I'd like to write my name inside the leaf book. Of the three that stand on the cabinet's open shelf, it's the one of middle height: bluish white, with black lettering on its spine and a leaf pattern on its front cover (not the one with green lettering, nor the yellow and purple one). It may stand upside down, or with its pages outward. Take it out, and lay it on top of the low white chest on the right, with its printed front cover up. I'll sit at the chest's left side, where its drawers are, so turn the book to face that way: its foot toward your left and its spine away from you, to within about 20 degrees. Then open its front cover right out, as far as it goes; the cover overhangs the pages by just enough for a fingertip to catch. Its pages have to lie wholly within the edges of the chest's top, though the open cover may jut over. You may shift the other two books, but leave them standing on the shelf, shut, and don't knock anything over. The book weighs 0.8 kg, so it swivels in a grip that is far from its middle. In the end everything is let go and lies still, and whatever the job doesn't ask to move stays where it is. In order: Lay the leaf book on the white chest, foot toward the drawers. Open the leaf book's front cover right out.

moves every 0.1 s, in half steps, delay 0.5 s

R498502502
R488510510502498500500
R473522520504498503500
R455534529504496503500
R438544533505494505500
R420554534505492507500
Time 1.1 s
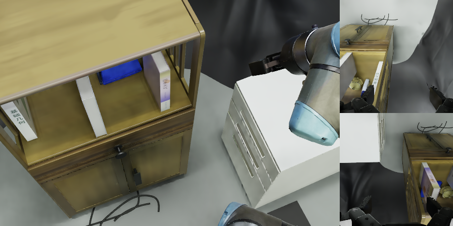C564 R557696380482586547407500463088 L390697311484588545407502463087

R402564529507490509500
R383570522506490511500
R369576508508490511500
R356578492508488513500
R349580471508488515500
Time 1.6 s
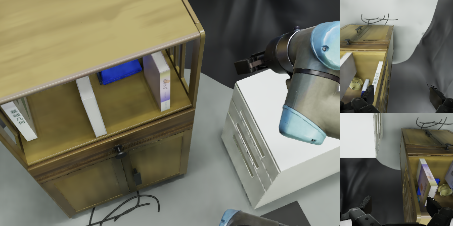C564 R548702386478584549408500460088 L390697311484588545407502463087

R348578452505486519500
R351576432505488519500
R361572418503486521500
R373566404503488521500
R390558398501488520500
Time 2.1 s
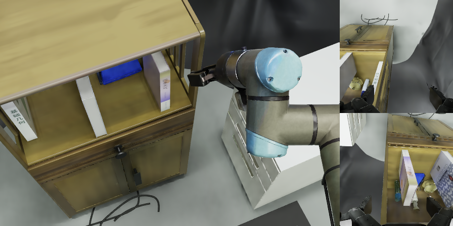C564 R520718388467579552412494453088 L390697311484588545407502463087

R405550396499488518500
R426542404498488516500
R444534416498490512500
R462524433498494510500
R476514458499496506500
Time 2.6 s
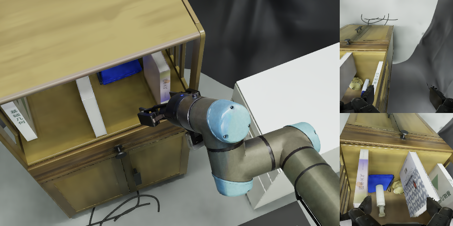C564 R491733374451571550419484444088 L390697311484588545407502463087

R491506480
R497502495
hold
hold
hold
